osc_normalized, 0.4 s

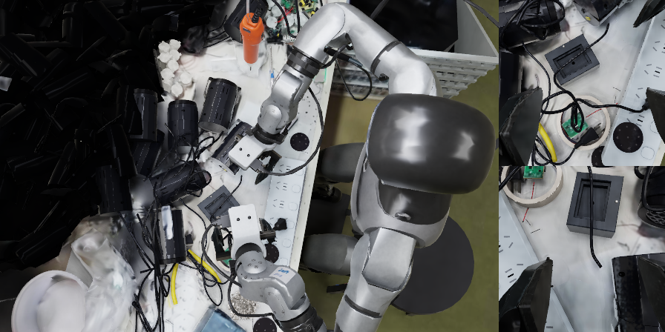R 256 7 98, 22 61 -76, 91 -40 -6, 64. L 232 131 159, 33 -51 -79, -89 -45 -8, 80. Camera 190 208 1061, 6 -22 -97, -96 -27 0

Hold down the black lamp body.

[0.044, -0.126, -0.006, 0.023, 0.005, 0.004, -0.90, 0.046, -0.076, -0.036, 0.048, 0.011, -0.086, -1.00]
